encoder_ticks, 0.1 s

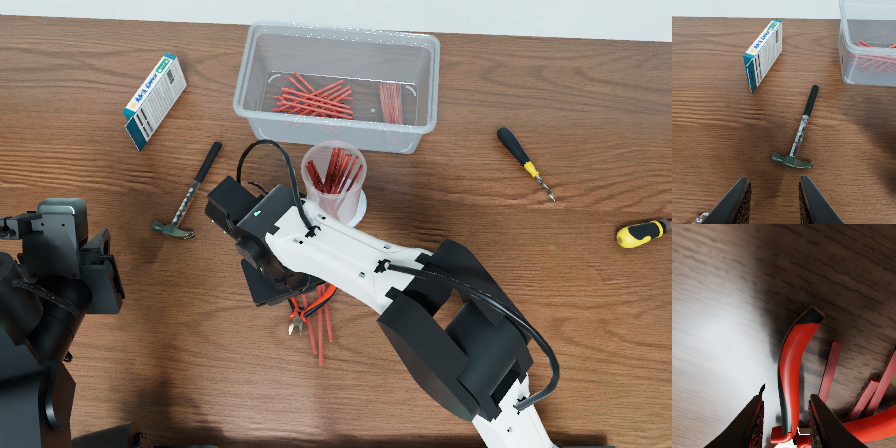R joints 52 125 93 -56 0 29, 259 78 35, 2 2 -100, 39 -92 -2, 23. L joints 15 33 35 -32 14 8, 247 286 233, 87 2 -48, 2 -100 0, 23. Camera 1 -2 858, 40 1 -91, 4 -100 0
2644,3474,3104,1407,2046,2373,23,2213,2429,2442,1686,2203,2142,23

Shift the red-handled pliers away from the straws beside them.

2651,3495,3092,1412,2047,2380,24,2213,2429,2442,1686,2203,2142,24
